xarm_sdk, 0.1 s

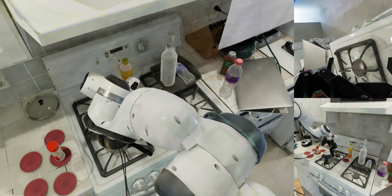R 474 111 195, -13 -76 -64, 6 64 -77, 86. Camera -4 260 959, 60 -11 -79, -18 -98 0
arm.set_servo_cartesian([474.3, 111.4, 194.5, -129.7, -2.2, 172.1])
arm.set_gripper_position(850)

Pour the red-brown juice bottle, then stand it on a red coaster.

arm.set_servo_cartesian([472.5, 60.5, 194.4, -135.6, 4.4, 168.9])
